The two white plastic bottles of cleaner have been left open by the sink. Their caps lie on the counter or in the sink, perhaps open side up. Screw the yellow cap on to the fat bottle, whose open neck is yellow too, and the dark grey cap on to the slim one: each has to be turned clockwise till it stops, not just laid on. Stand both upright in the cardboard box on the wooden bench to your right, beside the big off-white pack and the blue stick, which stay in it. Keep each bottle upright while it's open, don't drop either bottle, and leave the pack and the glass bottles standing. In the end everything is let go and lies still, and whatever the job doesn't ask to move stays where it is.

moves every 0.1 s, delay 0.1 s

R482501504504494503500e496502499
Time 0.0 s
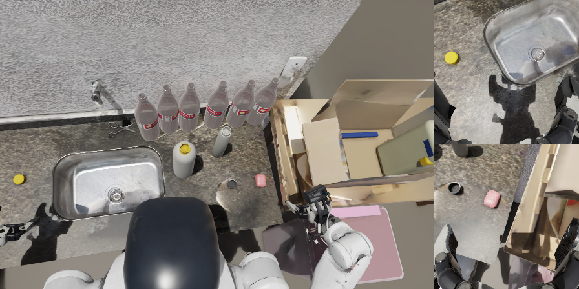C570 R605744297468556577591495542121e596752189 L380745281525558578595499470120e403748176

R441499510513480511500e488505495
R409492506520470520500e483507493
R424489498516475519500e485505494
R466495496506489510500e493502497
R492500499501498503500
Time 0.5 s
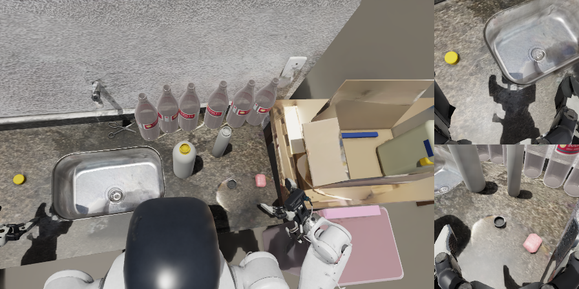C570 R576741298434527570572501569121e591754187 L380745281525558578595499470120e403748176

hold
hold
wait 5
R498501501e501500501
R494504507500499502500e502502503
R487507514500498504500e504504508
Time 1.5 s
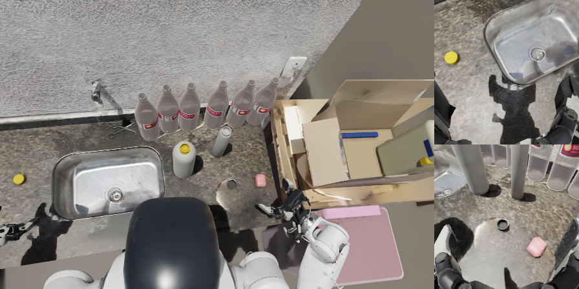C570 R574741299432525569572502570121e590754188 L380745281525558578595499470120e403748176

R480511520500498505500e505507512
R473514524500497506500e505508515
R465516527500496506500e506509518
R459517527501495505500e507510520
R453517525502493504500e506510521
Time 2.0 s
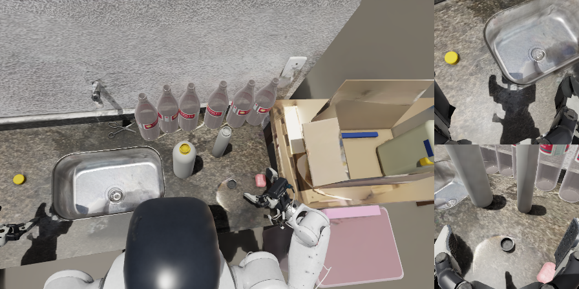C570 R561748310427519566568507573121e592758194 L380745281525558578595499470120e403748176

R448517522502493504500e506509522
R445516517503493503500e506508521
R445515511504492501500e505506520
R448513506504492500500e505505519
R453511502504493500500e505504516
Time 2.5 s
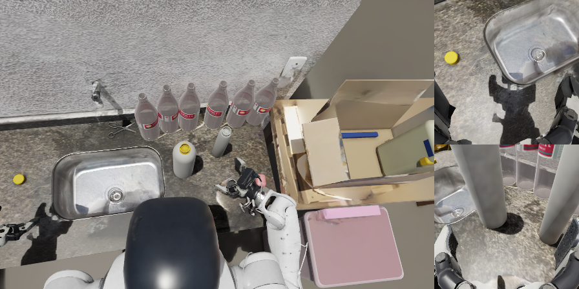C570 R534756318419512558559505581121e594762204 L380745281525558578595499470120e403748176

R461509499504493500500e504503513
R470507497503495500500e503502510
R483505498502497499500e502501506
R494503499e501500503
hold
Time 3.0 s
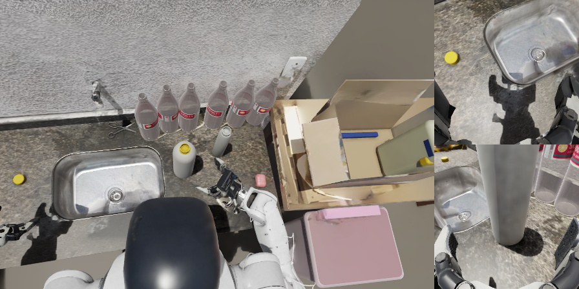C570 R519759317415509551552499586121e595763209 L380745281525558578595499470120e403748176

hold
hold
hold
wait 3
R491504509499501501500e490509507
R468509527e469525527
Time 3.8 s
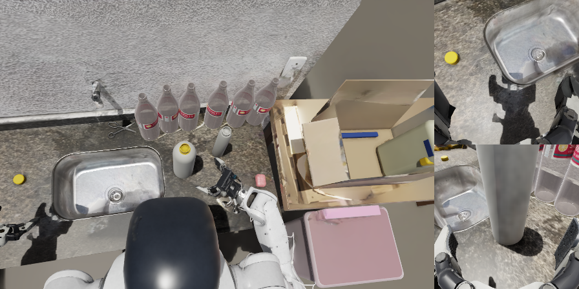C570 R519759318415509551551499586121e594764211 L380745281525558578595499470120e403748176

R442506539e452533545
R442496531501499501500e457524542
R468491513e479510522
R492496504
hold
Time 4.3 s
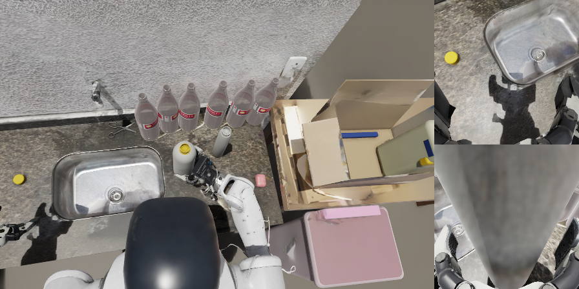C570 R499761329414509551551499586121e579774224 L380745281525558578595499470120e403748176

hold
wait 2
R500500501500500500460
R500500500500500500460
R500500500500500500460
R500500500500500500460
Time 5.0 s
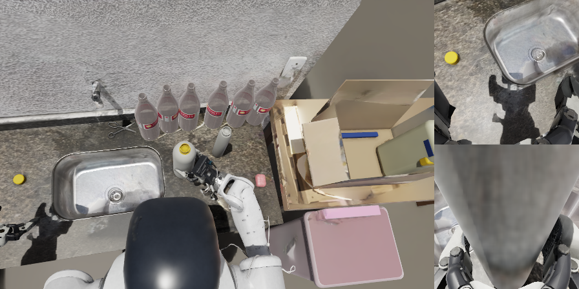C570 R499761329415509551551499586087e579774225 L380745281525558578595499470120e403748176

R501500500500500500460
R501500500500500500460
R500500500500500500460
R500496497
R499492494
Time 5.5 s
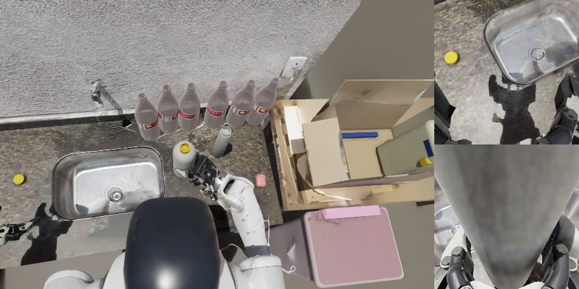C570 R499761329415509551551500586085e579774224 L380745281525558578595499470120e403748176

R498492489500499501490
R497492486501498501490
R497491485502497501490
R497490485502497501490
R497490486501497502490
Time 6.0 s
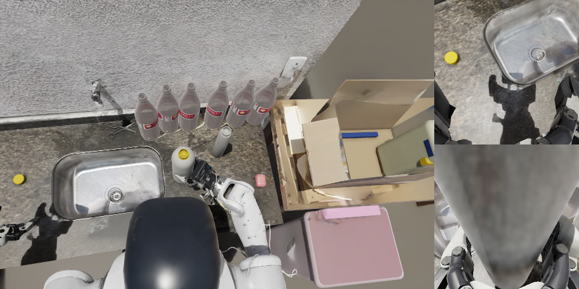C570 R498761323414511549549500587085e581773221 L380745281525558578595499470120e403748176

R497490487501497502490
R498490489502497502490
R499490493502498502490e509497499
R499489494e509496499
R497489492502498502490
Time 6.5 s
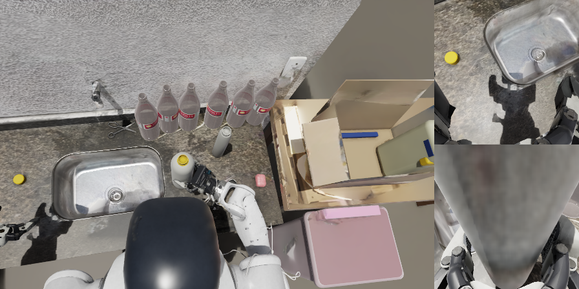C570 R498761318412512546546501589085e583772218 L380745281525558578595499470120e403748176

R496489490502498502490
R497489491502498502490
R497489492502498502490
R497490493502498502490
R498489493502498502490
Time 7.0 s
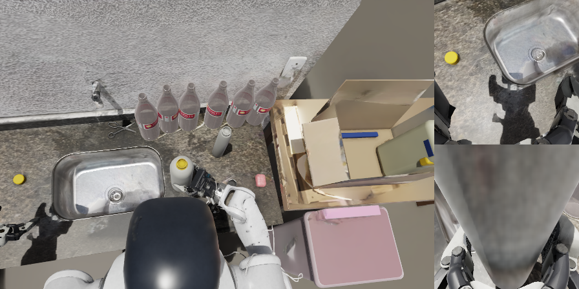C570 R497760315411512544544500590085e585771217 L380745281525558578595499470120e403748176

R498489494502499502490
R498489495502499502490
R498490495502499502490e507497500
R498490495502499502490e508496501
R498490494502498503490
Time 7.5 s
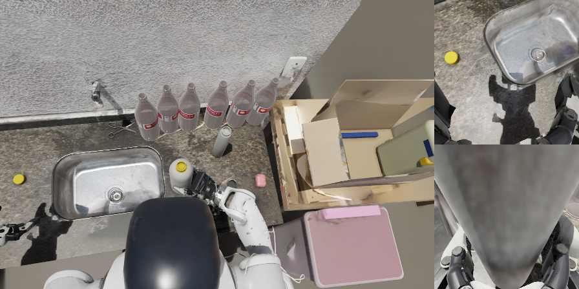C570 R497760312410512543543500590085e587770216 L380745281525558578595499470120e403748176

R497490494502498503490
R498490495
R498490495
R498490494501499502490
R498490495
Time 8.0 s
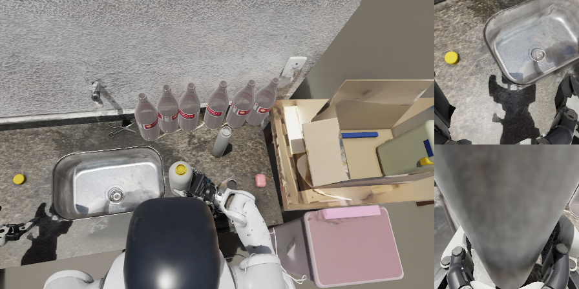C570 R496760310410511541542500591085e588769215 L380745281525558578595499470120e403748176

R499490496502499502490
R499491498
R499491499
R499490500e504499503
R499490500e504499503
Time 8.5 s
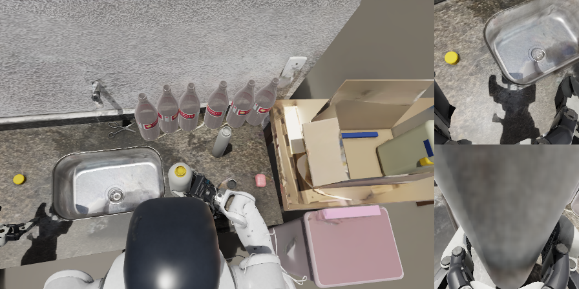C570 R496760309409511541541500591085e589769214 L380745281525558578595499470120e403748176

R499490499
R499493499
R499496500
R500498500
hold
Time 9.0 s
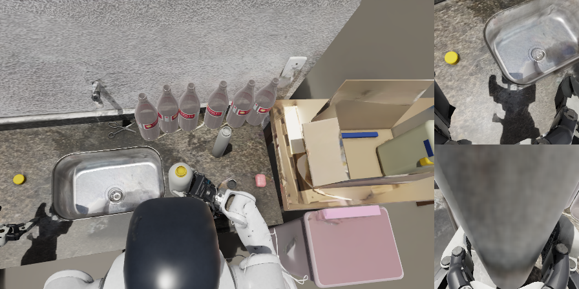C570 R496757309409509541541500591085e589768215 L380745281525558578595499470120e403748176

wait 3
R500501500
R500503500
R500505500
R500507500
R500506500
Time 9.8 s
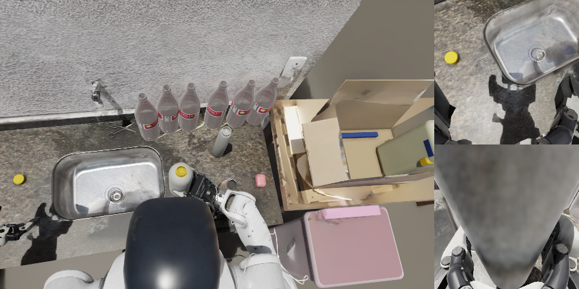C570 R496758309409509541541499591085e589768215 L380745281525558578595499470120e403748176

R500506500
R500505500
R499506500
R499506500e504498501
R500506499e505498501
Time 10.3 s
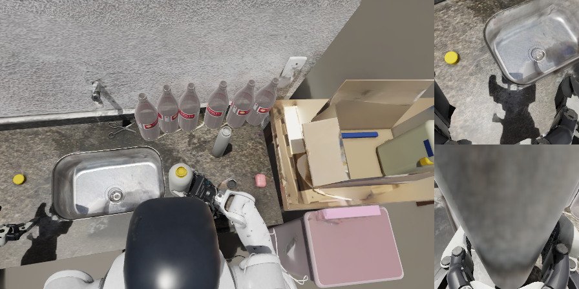C570 R496760309409508541541499591085e589768214 L380745281525558578595499470120e403748176

R501506500
R500506500
R500506500
R500506500
R500508500
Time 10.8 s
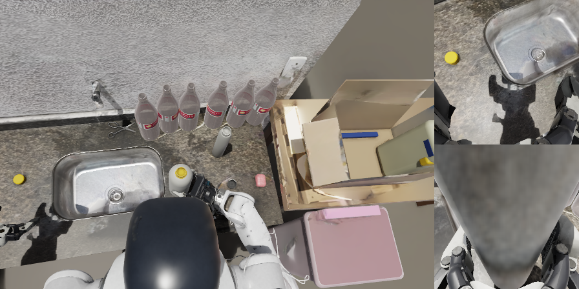C570 R496761309409508541541499591085e590768214 L380745281525558578595499470120e403748176

R500509500
R501511500
R501512500e505498501
R501513500e505498501
R501513499498500497490
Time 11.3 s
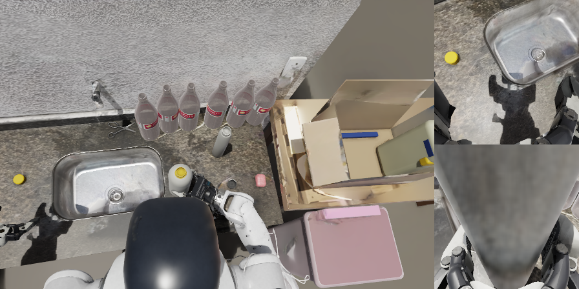C570 R496761309409506541541499591085e591768214 L380745281525558578595499470120e403748176

R501513500498500497490
R501512500498500497490
R501512500498500497490
R501513499498500497490
R501513499498500497490
R500500500500500500490
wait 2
R500502500
R500502500 L500500501e498499500
L499502503498500498500e493495501
L498504506496501496500e485490502
L496506509494502495500e477484504
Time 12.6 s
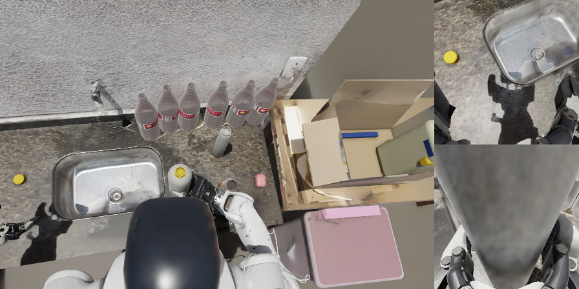C570 R496761309409506541541499591085e591767215 L380746281526559577595496470120e401746177

L495509512491501494500e472478506
L494511514488500492500e467473509
L493515516486500492500e465469513
L491519518484499493500e464465518
L490522518482498493500e464462523
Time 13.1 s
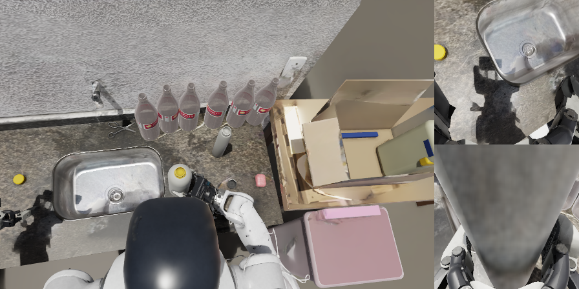C570 R495761309409506541541499591085e591767215 L377751289535568565594478472120e386734181

L489526519480496494500e466459528
L487529519479494496500e469458534
L485532518478493499500e473458539
L483534517478492501500e478459544
L481534516478491504500e483462548
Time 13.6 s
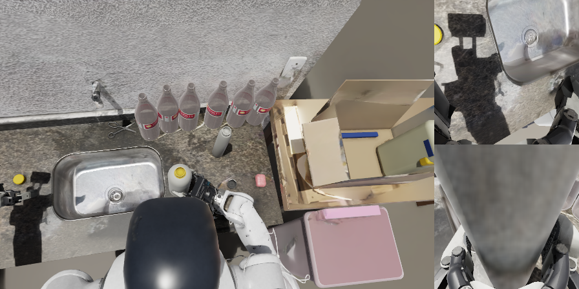C570 R495761309409506541541499591085e591767215 L370764298536583542593463493120e370714197

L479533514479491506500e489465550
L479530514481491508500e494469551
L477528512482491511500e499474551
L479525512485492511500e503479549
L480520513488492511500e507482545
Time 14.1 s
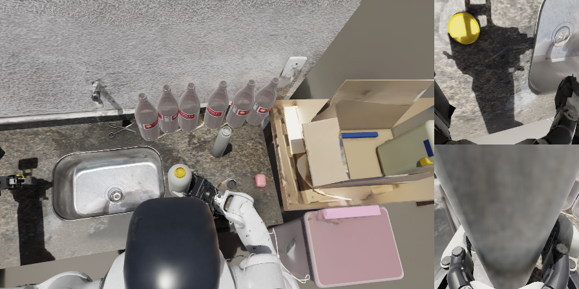C570 R495761309409506541541499591085e591767215 L360779306521597515595476520120e365698222

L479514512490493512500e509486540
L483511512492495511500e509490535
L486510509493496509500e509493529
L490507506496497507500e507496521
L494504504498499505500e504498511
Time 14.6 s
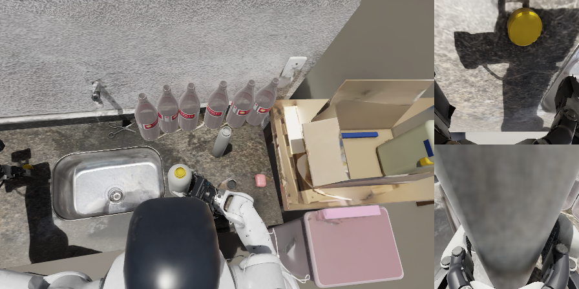C570 R495761309409506541541499591085e591767215 L351785311503600501595497532120e368692240

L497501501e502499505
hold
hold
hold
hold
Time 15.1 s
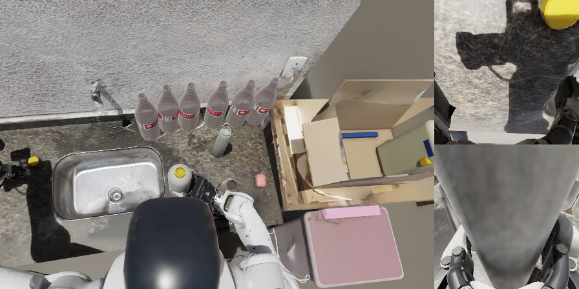C570 R495761309409506541541499591085e591767215 L350786312500600500595500533120e369691243

L501499506e503499507
L505499518499499500500e509498521
L512499533e518498537
L520500542e524500543
L523502540e524503539
L517503527500501501500e517504526
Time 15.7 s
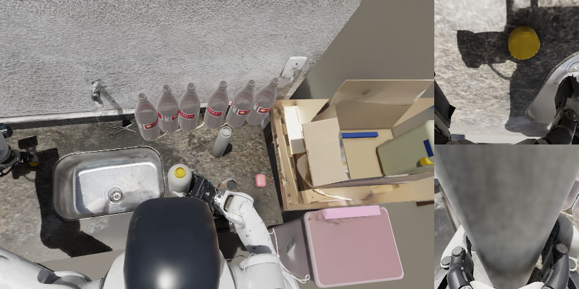C570 R495761309409506541541499591085e591767215 L356785326500600499594500534120e375690256

L507502511e507502510
L500501502
hold
hold
hold
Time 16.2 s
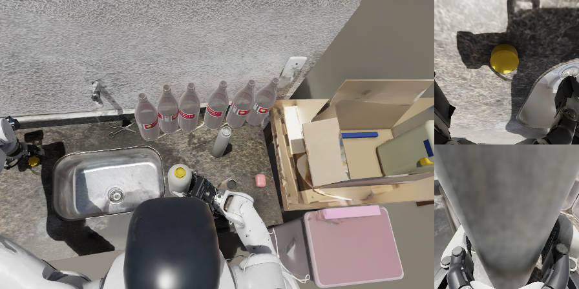C570 R495761309409506541541499591085e591767215 L359786331500600499594501533120e379692262

hold
L501506500500500500460
L501512500500500500460
L502512500500500499460
L501512500500500500477
L501513501501500500489
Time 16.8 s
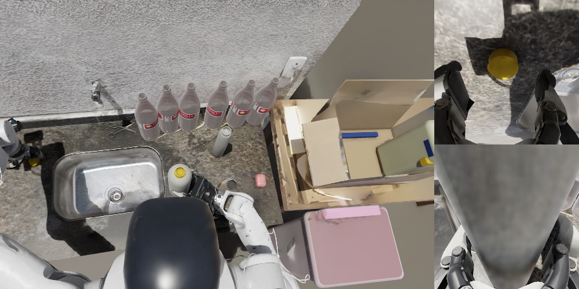C570 R495761309409506541541499591085e591767215 L359790331500600499594500533073e379693263

L502511500
L500506499500500500460e504498505
L500501500500500500460e504497504
L497499500499500501460
L499499500500500500463
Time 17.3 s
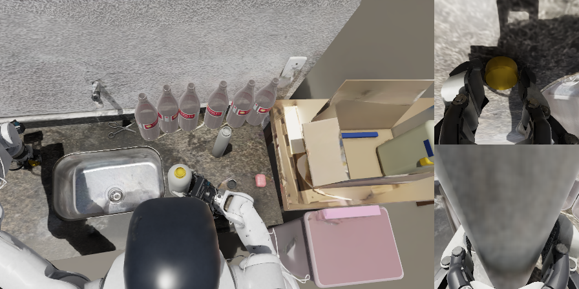C570 R495761309409506541541499591085e591767215 L360793331500600500594500533037e380694264

L500500500500500500463
L501500500500500500463
L499485500
L499470500
L511462499
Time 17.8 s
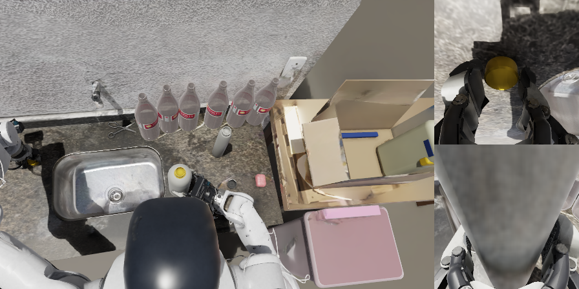C570 R495761309409506541541499591085e591767215 L360789331500600499594500533037e380692263

L525462495
L532462494
L532462494
L531462494
L531463494
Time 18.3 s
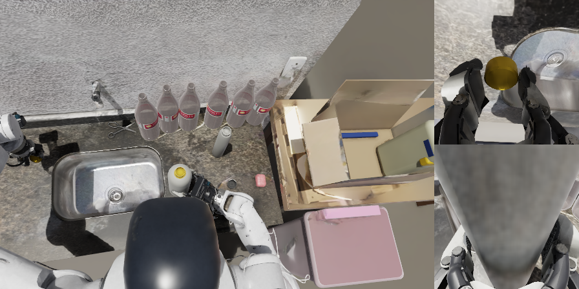C570 R495761309409506541541499591085e591767215 L372770329500600499594500534037e377681256

L518478497
L505493499e502492498
Le502496500
hold
hold
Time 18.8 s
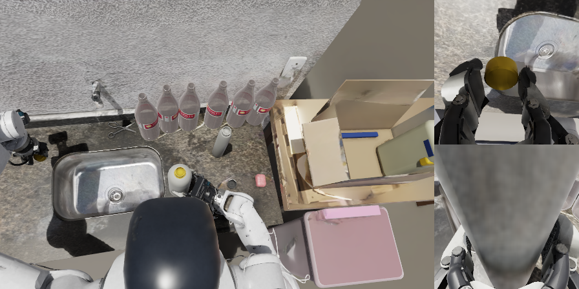C570 R495761309409506541541499591085e591767215 L378763328500600500594500533037e378675253

hold
L507495504e503497502
L525481515503502499490e509490507
L551462527506503497490e519480512
L576444533507505497490e529470516
L598433530507507497490e540463517
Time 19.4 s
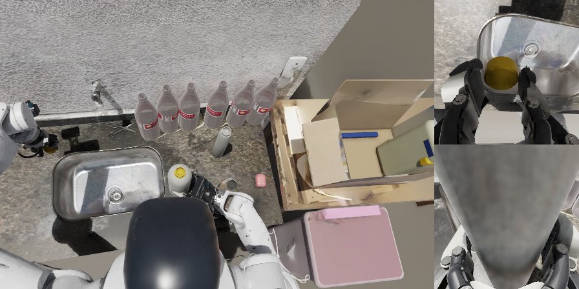C570 R495761309409506541541499591085e591767215 L392753335503600504595496531037e384670256

L615429518507509496490e549458514
L624430500505510497490e556456508
L627438481502510500490e562457502
L623451463500509502490e566461496
L613466449498509503490e566467489
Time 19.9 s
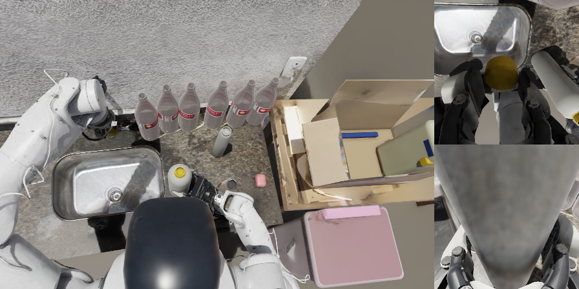C570 R495761309409506541541499591085e591767215 L453720337510599509598489518037e410650262

L597480441497508505490e563474484
L579493440496506506490e557481482
L559502445496505507490e549487482
L539505458497503506490e536493486
L522504475498501504490e521497491
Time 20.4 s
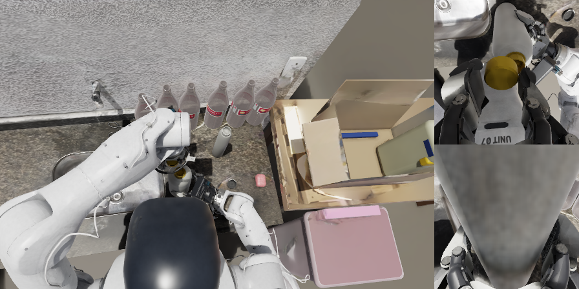C570 R495761309409506541541499591085e591767215 L497714310502600501600498508037e438639256

L508502491e509499496
L502500498
hold
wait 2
L501502501
L501507502
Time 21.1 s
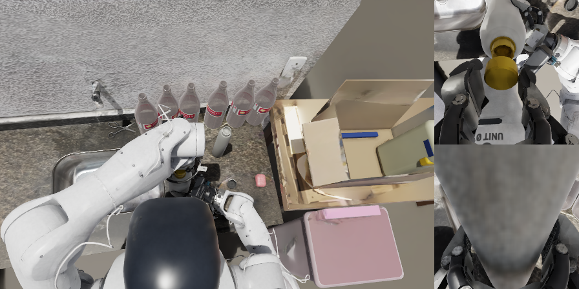C570 R495761309409506541541499591085e591767215 L500715306500600499600500507037e443638254

L501510501
L500511500e513496490
L500510500e517495486
L496507503
L498507502
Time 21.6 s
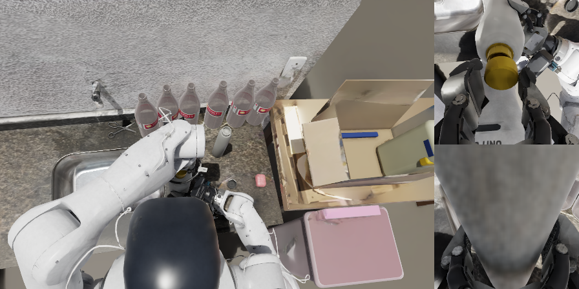C570 R495761309409506541541499591085e591767215 L501719306500600499600500507037e447638253

L499508500
L499509499e510499493
L500509499e512498491
L498508501
L499508500
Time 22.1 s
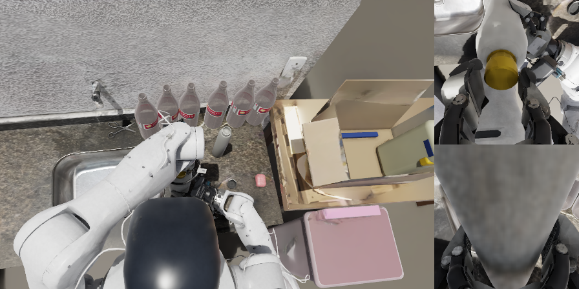C570 R496761309409506541541499591085e591767215 L501723306500600499600500508037e450638251

L500507500
L500507500
L500508500e506500498
L499508499e506500498
L498508499
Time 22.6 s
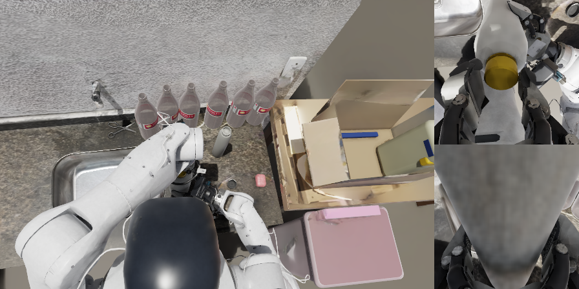C570 R496761309409506541541500591085e591767215 L501724307501600500600499508037e451638251

L498507498499509501490
L498507498499518501490
L498506497499520501490
L498506497499519501490
L498506497499519501490
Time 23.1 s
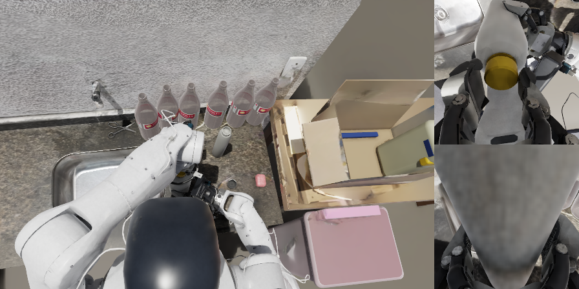C570 R496761309409506541541500591085e591767215 L501725307501600501599500485037e450638251

L498506497499519501490e492503510
L498506497498519501490e491504511
L499506497498520500490
L499506497498519500490
L499505497499519501490
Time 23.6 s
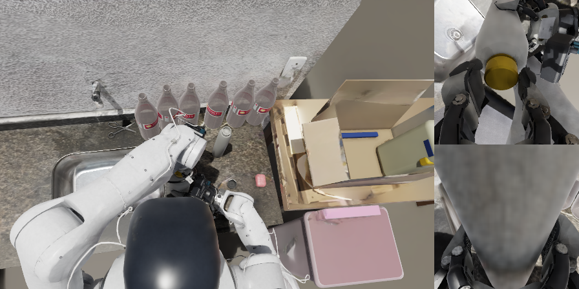C570 R496761309409506541541499591085e591767215 L501725307500600501587500450037e447639254

L499505498499519501490
L499505498499519500490
L499505498499519500490
L499505498499519500490
L499505498499519500490
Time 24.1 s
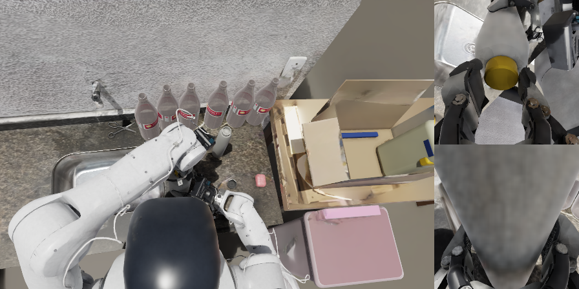C570 R496761309409506541541499591085e591767215 L501726307500600501564501423037e445639256

L499506497499519501490
L499506497499519501490
L499506497498519500490
L499507498498519500490
L499507498498520501490e501501502
